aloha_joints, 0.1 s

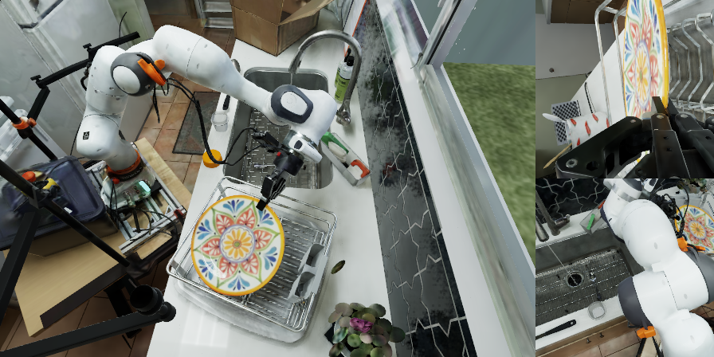R joints -32 33 -23 -80 -42 83 27, 586 222 178, 19 -85 -49, -12 48 -87, 5. Camera 889 0 849, -44 36 -82, 64 77 -1
[-0.562, 0.574, -0.404, -1.397, -0.727, 1.452, 0.467, 0.05]

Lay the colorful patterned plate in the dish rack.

[-0.565, 0.581, -0.396, -1.382, -0.705, 1.470, 0.477, 0.00]
